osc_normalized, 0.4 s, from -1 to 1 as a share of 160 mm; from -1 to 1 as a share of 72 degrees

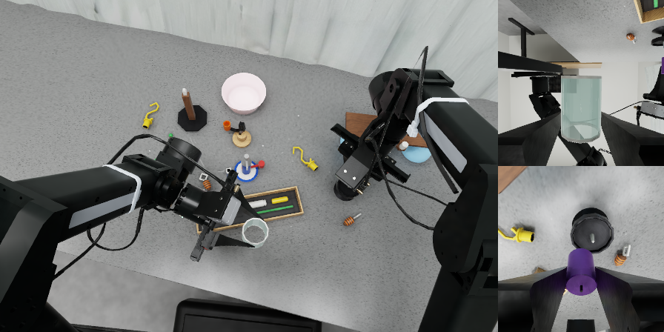R 393 -194 101, -22 14 -96, -59 -80 2, 28. L 231 6 168, -26 -93 -26, 96 -27 0, 47. Camera 133 12 743, 36 2 -93, 11 -99 2

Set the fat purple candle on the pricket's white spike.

[-0.019, -0.063, -0.113, 0.009, 0.001, 0.042, 0.79, 0.000, 0.000, 0.000, 0.000, 0.000, 0.000, 0.35]
